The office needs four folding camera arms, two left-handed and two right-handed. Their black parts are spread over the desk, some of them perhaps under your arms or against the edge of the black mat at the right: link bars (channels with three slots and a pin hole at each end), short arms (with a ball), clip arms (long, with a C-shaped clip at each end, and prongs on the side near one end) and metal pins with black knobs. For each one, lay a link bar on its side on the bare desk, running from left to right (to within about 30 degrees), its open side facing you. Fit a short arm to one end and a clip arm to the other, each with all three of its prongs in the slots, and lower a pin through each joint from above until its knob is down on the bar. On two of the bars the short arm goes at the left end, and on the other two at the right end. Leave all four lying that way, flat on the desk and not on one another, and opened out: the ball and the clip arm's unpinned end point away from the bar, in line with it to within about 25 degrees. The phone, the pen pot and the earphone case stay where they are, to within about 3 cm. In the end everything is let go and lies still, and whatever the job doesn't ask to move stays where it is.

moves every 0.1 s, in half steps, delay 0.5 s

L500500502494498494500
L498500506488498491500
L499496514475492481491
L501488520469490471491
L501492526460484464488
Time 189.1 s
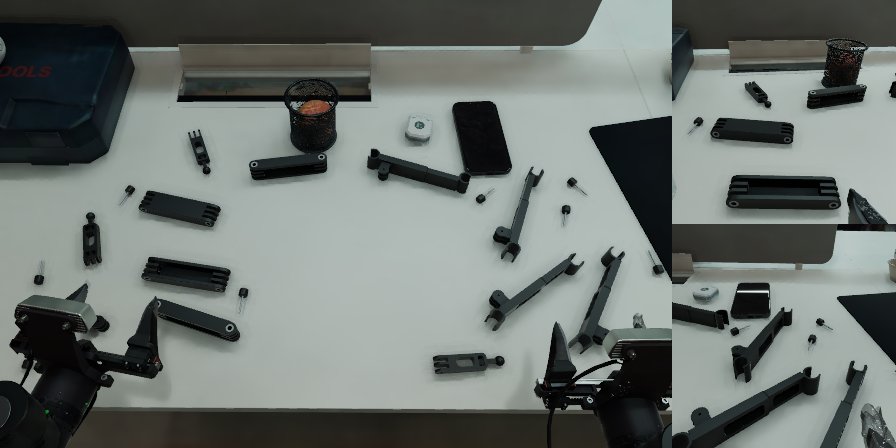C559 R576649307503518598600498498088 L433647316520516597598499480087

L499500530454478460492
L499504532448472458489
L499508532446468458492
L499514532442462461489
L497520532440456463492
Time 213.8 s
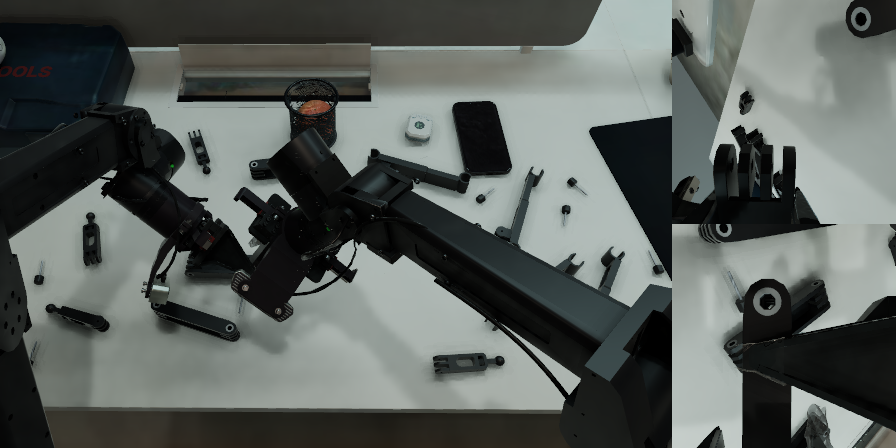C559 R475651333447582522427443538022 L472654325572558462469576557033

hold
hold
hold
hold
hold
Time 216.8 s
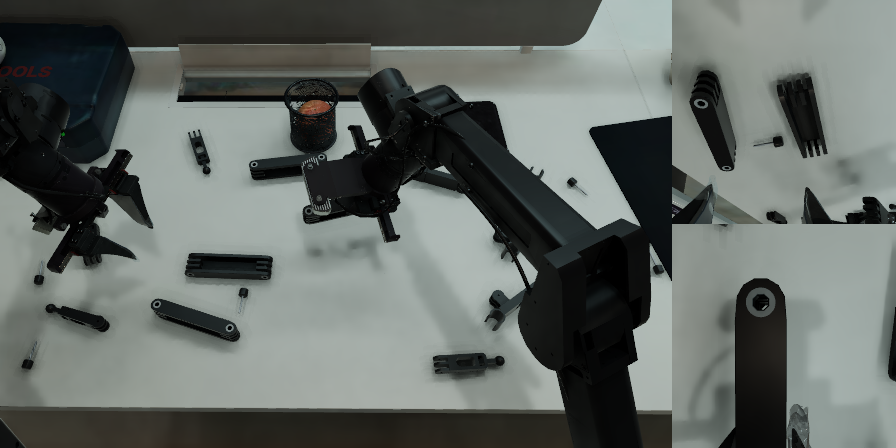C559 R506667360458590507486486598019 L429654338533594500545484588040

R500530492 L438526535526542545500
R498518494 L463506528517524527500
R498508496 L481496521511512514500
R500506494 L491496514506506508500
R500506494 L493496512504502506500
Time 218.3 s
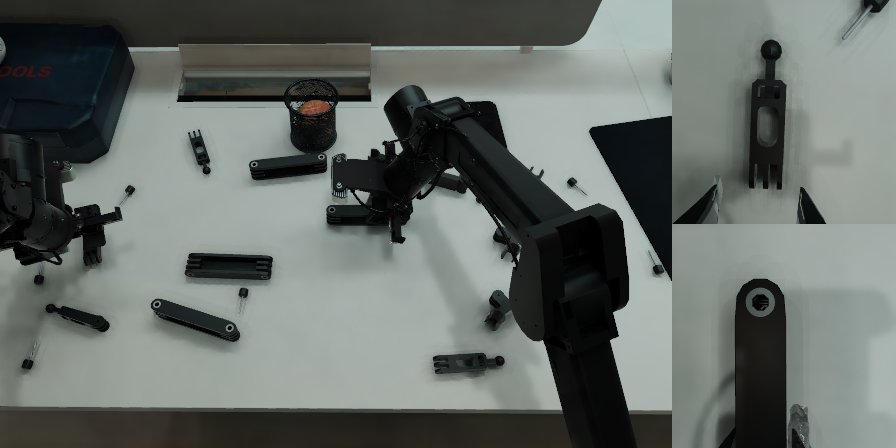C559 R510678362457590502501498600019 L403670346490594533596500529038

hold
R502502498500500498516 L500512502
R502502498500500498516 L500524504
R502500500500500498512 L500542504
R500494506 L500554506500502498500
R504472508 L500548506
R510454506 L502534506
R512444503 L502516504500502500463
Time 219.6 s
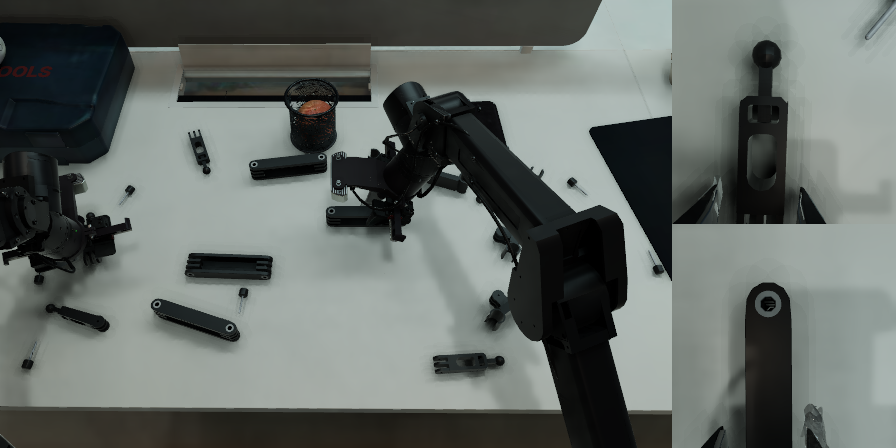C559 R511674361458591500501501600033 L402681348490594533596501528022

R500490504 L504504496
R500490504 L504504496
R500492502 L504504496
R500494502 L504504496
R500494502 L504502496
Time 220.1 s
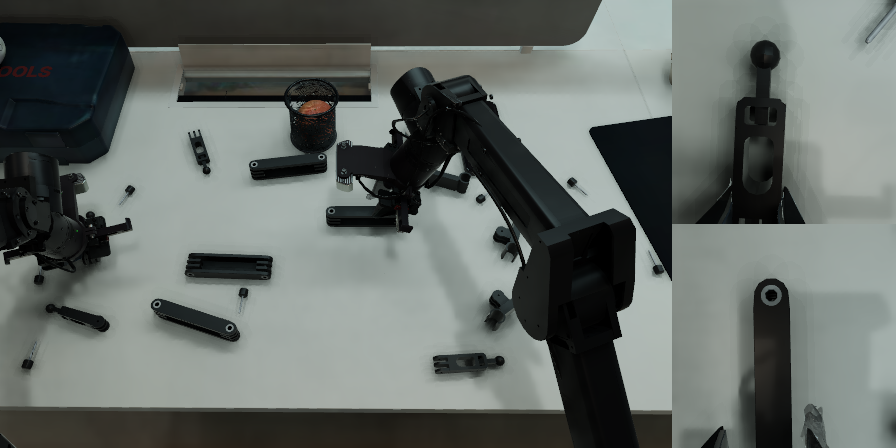C559 R512670361458591500502501600033 L402681349490594533596501528021

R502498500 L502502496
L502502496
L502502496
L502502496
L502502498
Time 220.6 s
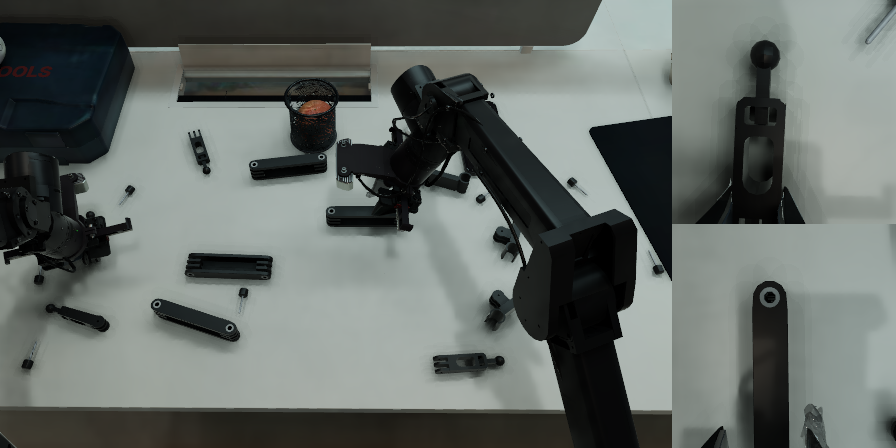C559 R512669361458591501501500600033 L402681349490594533596501528021

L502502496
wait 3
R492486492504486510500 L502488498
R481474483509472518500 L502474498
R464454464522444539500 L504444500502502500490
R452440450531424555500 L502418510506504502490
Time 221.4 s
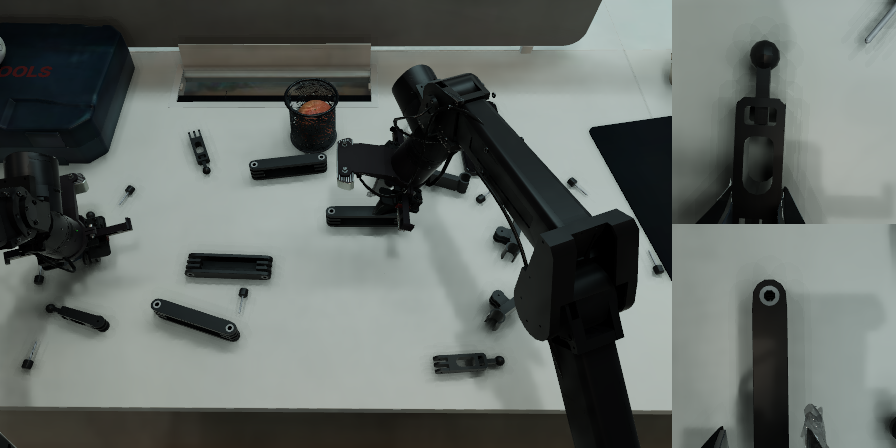C559 R513669361458591501501500600033 L402681349490594533596500528021

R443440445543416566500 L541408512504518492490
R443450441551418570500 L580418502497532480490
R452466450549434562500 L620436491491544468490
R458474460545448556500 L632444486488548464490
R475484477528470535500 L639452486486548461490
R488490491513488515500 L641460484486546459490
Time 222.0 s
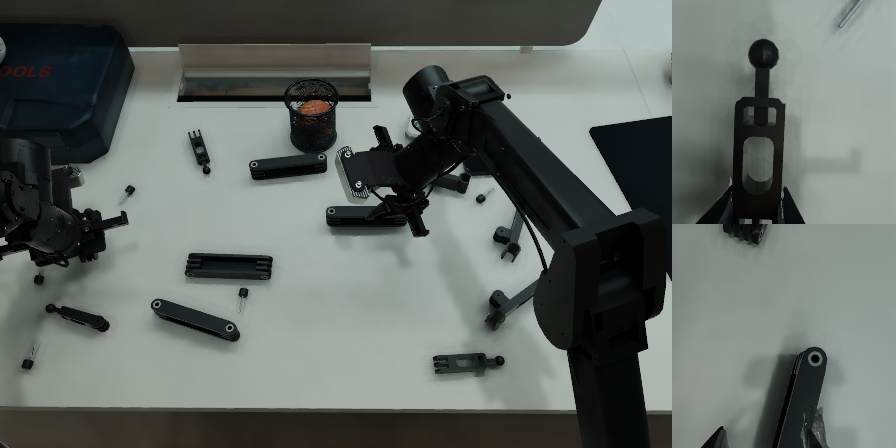C559 R505659352433573491463477590033 L407670347497595530597496525021

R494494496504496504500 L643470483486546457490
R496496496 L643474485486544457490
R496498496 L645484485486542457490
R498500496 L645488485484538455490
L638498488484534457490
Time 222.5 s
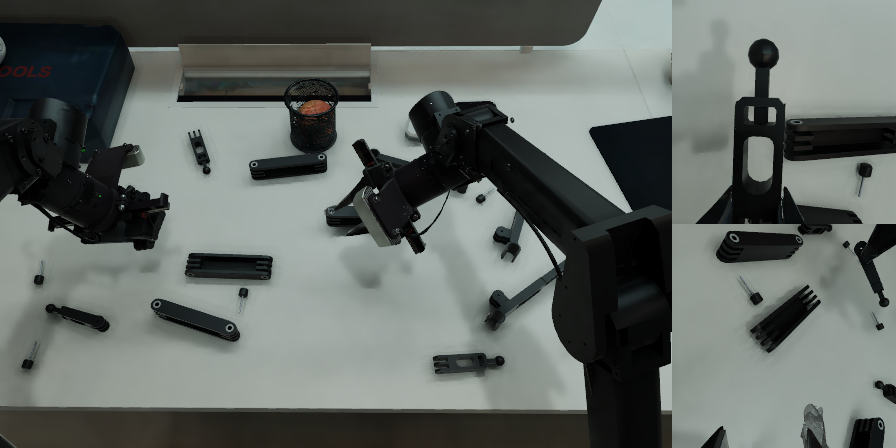C559 R498655345416551482450440562033 L439659342536593509593465493021

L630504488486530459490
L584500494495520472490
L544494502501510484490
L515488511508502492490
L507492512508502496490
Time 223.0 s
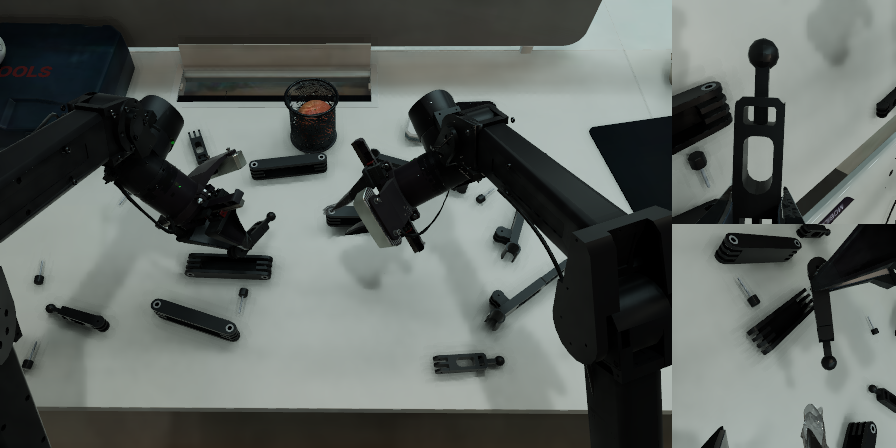C559 R498654345416550482450439561033 L474658336564573477569432477021

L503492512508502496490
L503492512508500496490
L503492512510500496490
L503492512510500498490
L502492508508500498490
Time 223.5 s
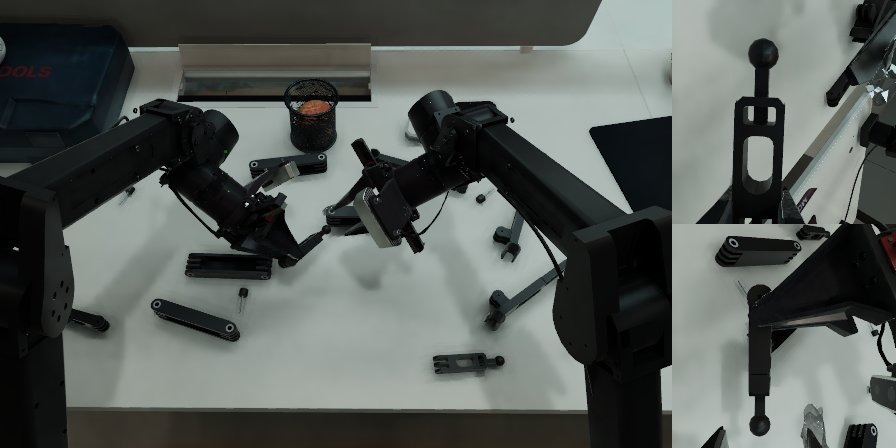C559 R498654344416550481450439561033 L485660334570563467559423477021

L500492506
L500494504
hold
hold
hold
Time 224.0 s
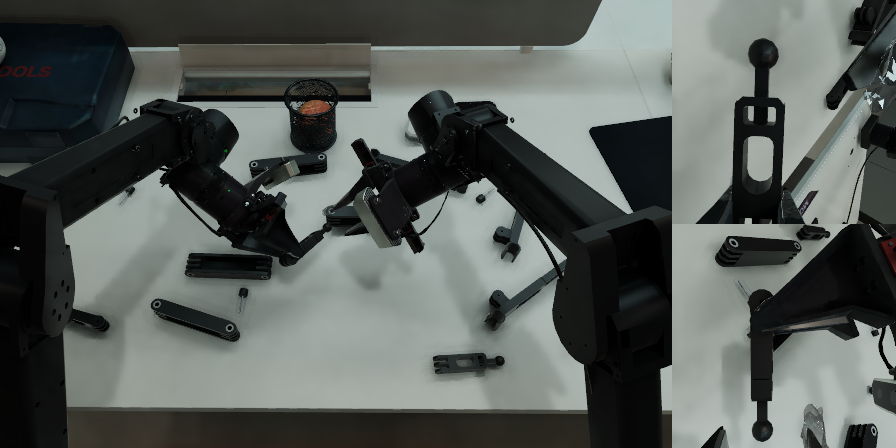C559 R498654344416550481450439561033 L485659335571563468558422475021

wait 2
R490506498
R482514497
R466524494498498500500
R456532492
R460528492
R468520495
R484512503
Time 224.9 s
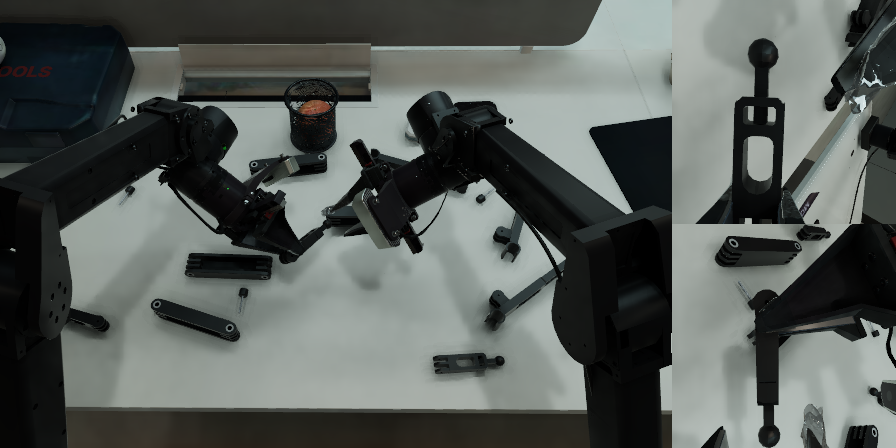C559 R496655344416550481450439561033 L485659335571563469558422474021

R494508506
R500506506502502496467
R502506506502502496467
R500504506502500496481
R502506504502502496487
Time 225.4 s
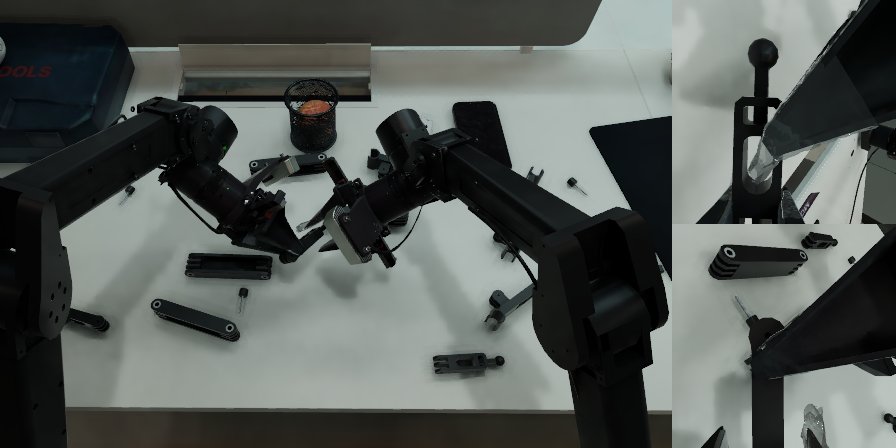C559 R487660341415549479449439561033 L485659335571563469558422474021

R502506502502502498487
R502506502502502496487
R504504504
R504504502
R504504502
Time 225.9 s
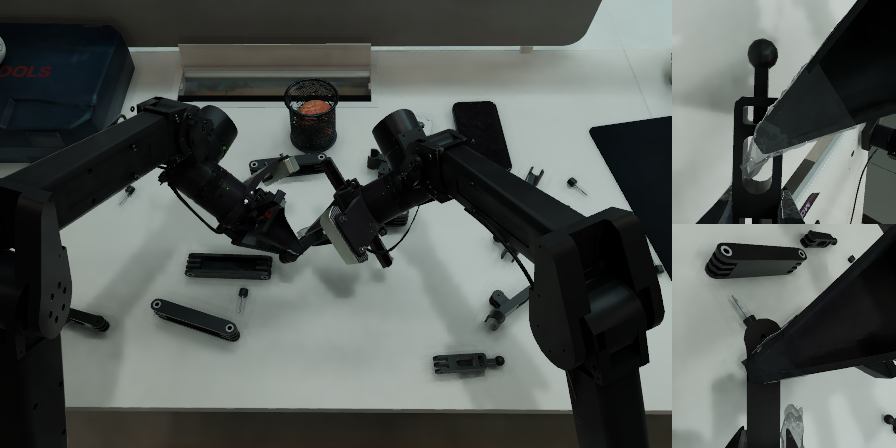C559 R487660341415549479449439561014 L485659336571563469558423474021

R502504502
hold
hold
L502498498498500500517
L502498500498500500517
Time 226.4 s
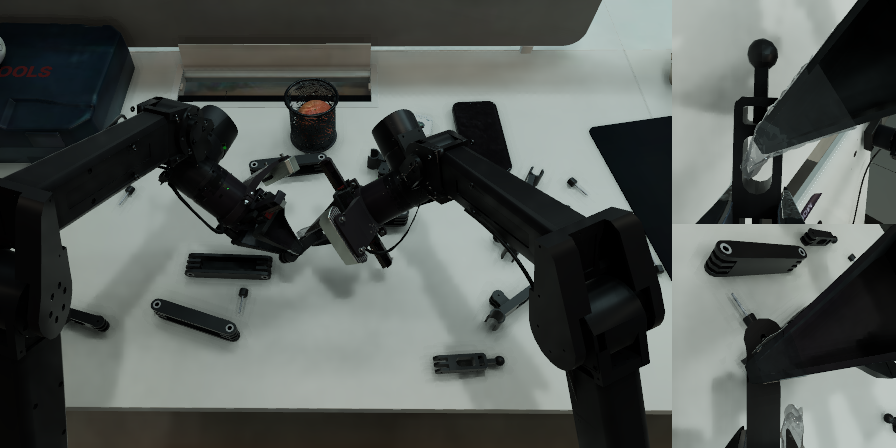C559 R487660342416550479449439561014 L485659336571564470558423473021

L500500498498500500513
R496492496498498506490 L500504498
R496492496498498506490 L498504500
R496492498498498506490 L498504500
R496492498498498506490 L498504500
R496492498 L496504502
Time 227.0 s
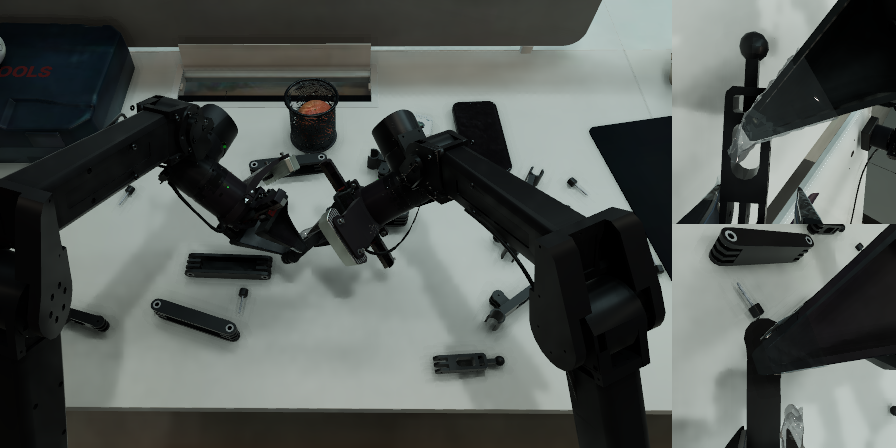C559 R488662342417553481448440561014 L486658336571563469557422474036

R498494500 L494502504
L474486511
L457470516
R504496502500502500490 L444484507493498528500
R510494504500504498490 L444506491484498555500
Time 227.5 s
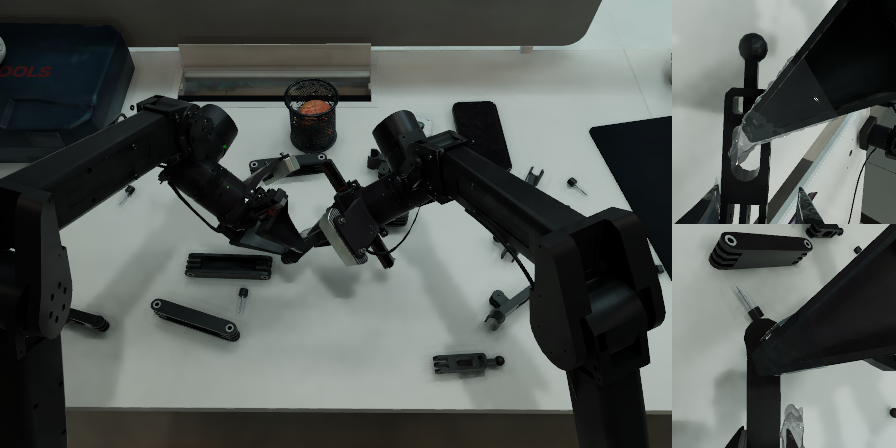C559 R488661342416551480449440561014 L486658336571563469557422474036

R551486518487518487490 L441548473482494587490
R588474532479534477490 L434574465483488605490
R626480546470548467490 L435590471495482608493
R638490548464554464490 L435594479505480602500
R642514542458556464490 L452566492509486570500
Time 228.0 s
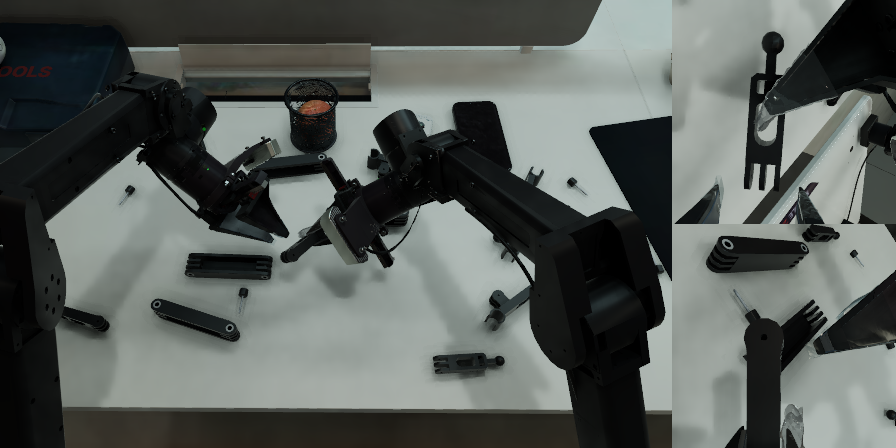C559 R488661342416550480449440562014 L477654338563571468568430477036

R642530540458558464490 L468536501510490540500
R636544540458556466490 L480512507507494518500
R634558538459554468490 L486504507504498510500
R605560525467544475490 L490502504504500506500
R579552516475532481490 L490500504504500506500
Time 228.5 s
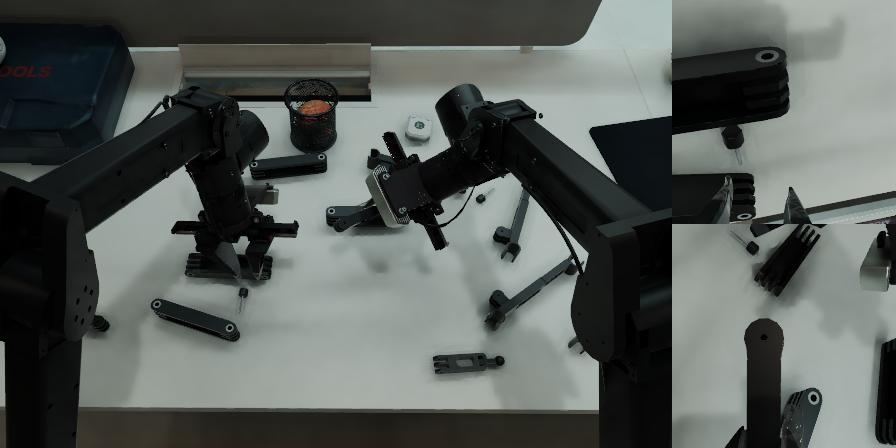C559 R515658352424565495466467588014 L466672330503594466599492487026

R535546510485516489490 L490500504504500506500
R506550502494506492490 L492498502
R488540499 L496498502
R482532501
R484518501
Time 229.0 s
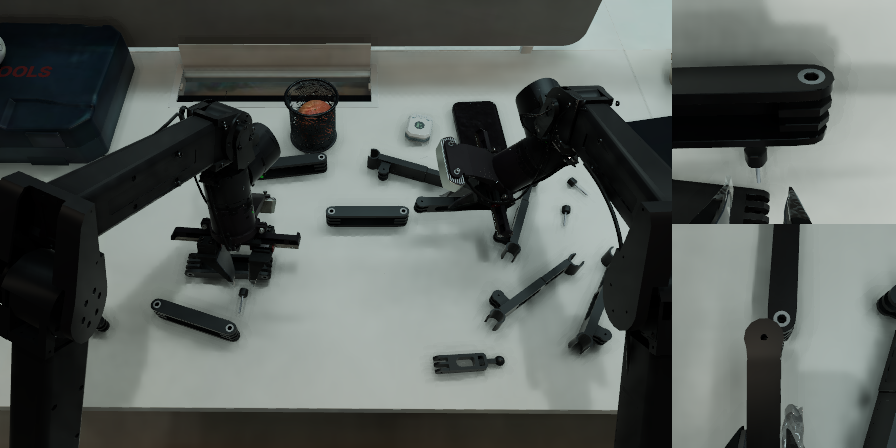C559 R543669361438578503500496600014 L465673331498595468599498489026

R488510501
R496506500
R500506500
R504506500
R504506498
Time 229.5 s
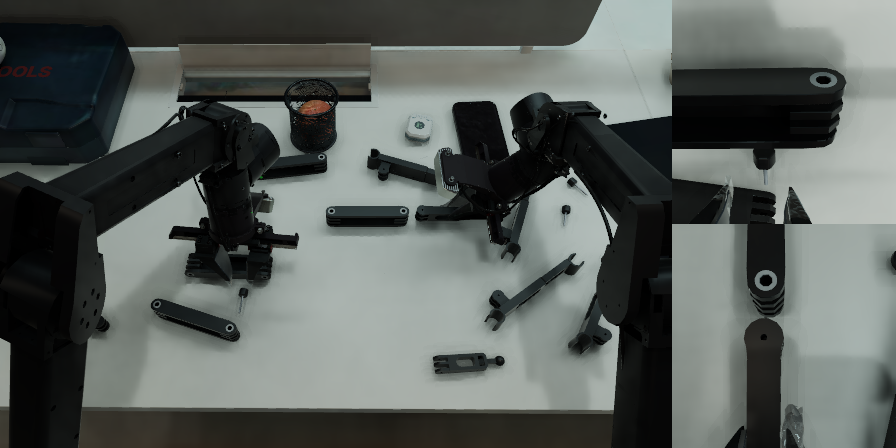C559 R541677361439579502502499600014 L464673331497595470599500489026

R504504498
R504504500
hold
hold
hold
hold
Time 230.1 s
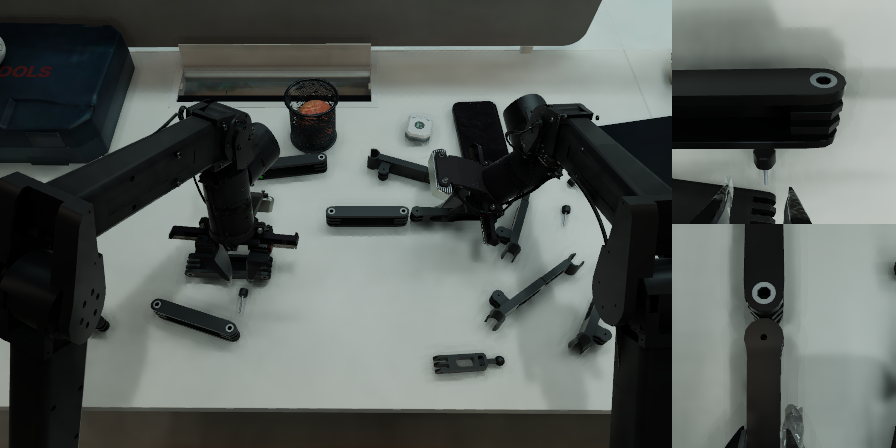C559 R540677361440580502502499600014 L464673331497595470599500489026

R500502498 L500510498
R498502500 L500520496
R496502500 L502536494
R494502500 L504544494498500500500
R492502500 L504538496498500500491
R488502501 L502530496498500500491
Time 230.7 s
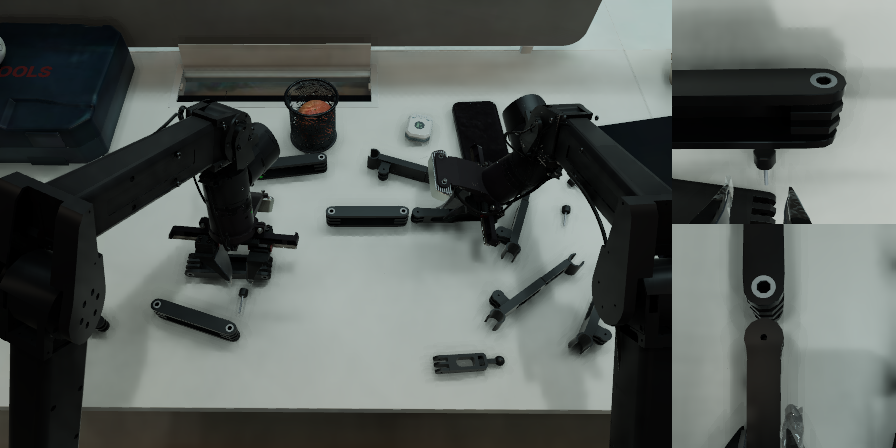C559 R540678361441581502502499600014 L464673331497595470599500489026

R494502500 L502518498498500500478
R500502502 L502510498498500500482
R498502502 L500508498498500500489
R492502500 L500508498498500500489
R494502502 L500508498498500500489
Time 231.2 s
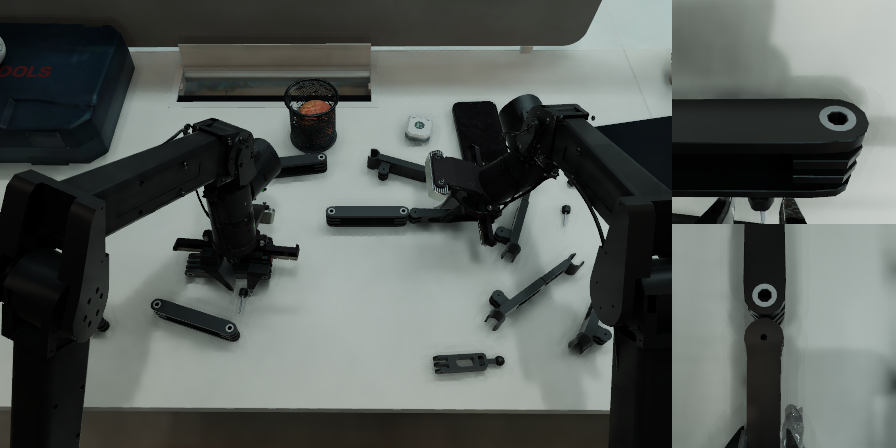C559 R539678361441581502502499600014 L464680330497595470599500490019

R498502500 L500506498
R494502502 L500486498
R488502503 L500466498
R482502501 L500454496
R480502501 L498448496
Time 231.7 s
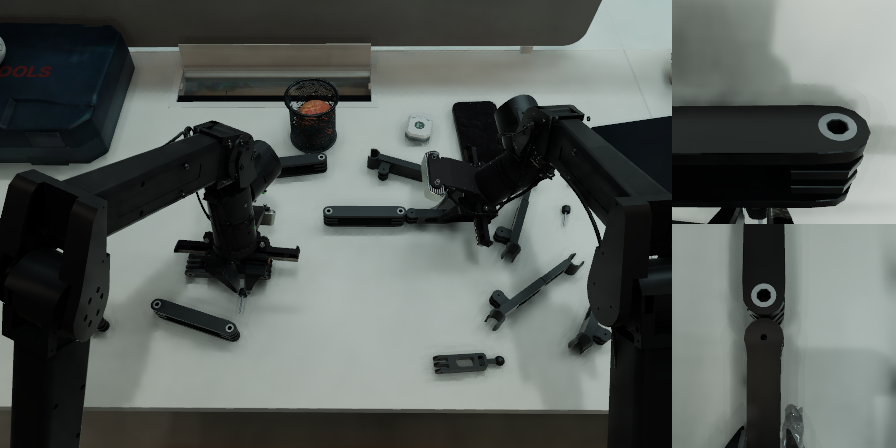C559 R538678361441581502502500600014 L464681330497595470599500490012

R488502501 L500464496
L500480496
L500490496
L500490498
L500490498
